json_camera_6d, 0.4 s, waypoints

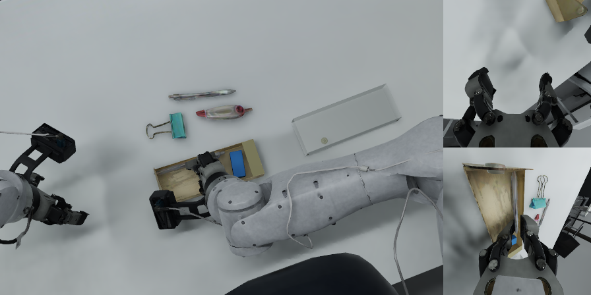R -43 33 1242, -34 -31 89, -25 -88 -41, 10. L -285 100 1136, 24 14 96, 86 44 -28, 95. Camera 1259, 0 -20 -98
{"right": {"position": [-0.043, 0.033, 1.242], "rotation": [-0.906, 0.360, -0.222, -0.250, -0.879, -0.405], "gripper": 0.010}, "left": {"position": [-0.285, 0.100, 1.136], "rotation": [0.458, -0.889, 0.010, 0.856, 0.437, -0.277], "gripper": 0.095}}

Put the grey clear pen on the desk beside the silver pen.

{"right": {"position": [-0.040, 0.035, 1.262], "rotation": [-0.907, 0.358, -0.221, -0.250, -0.882, -0.400], "gripper": 0.011}, "left": {"position": [-0.285, 0.100, 1.136], "rotation": [0.457, -0.889, 0.011, 0.856, 0.437, -0.276], "gripper": 0.096}}
